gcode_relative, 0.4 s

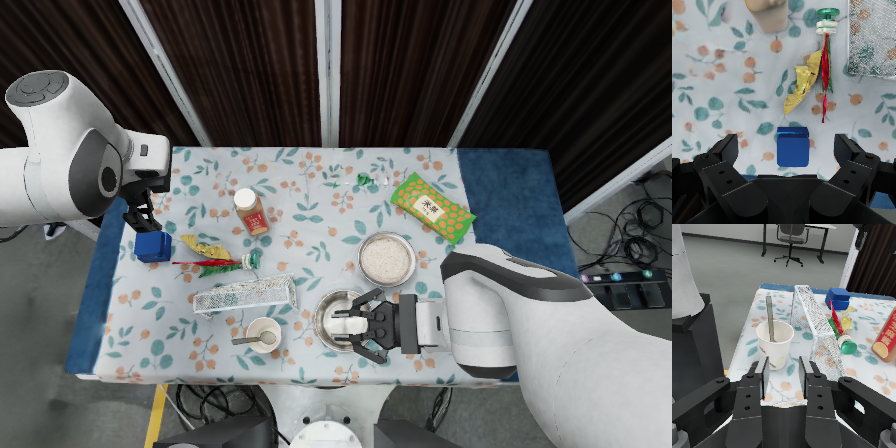R 288 -55 152, 2 91 -41, 99 3 11, 28. L 501 312 204, 1 0 -100, -99 -13 -1, 85. Camera 186 -40 880, 39 0 -92, 2 -100 1

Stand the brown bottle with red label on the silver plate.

T1 G91 G1 X16.3 Y-96.3 Z5.2 A-0.7 B2.6 C-0.3 S82.2
T2 G91 G1 X24.6 Y-85.5 Z1.3 A0.1 B-0.1 C1.8 S85.0
